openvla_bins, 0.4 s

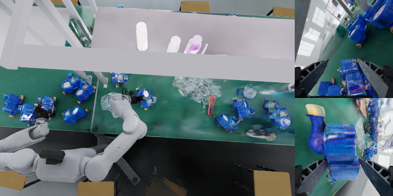R -27 12 1322, 75 -4 66, 64 -21 -74, 72. L -764 45 1277, -18 -76 63, 58 43 69, 82. Camera 1433, 0 -20 -98

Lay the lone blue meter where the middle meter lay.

109 105 132 121 124 148 98 128 128 128 128 128 128 253
